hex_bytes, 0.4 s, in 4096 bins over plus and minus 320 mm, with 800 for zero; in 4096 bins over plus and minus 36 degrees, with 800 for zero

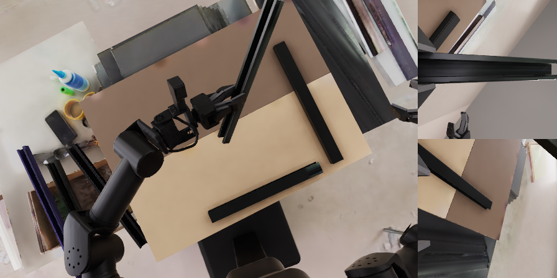R 491 702 143, -63 58 52, 64 0 77, 75. L 56 705 148, 87 15 48, 46 -59 -66, 37. Camera 919, -3 100 4, 100 3 0

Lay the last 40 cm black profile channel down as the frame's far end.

8008008008008008004BD91989C69D7ECB7735DFFF
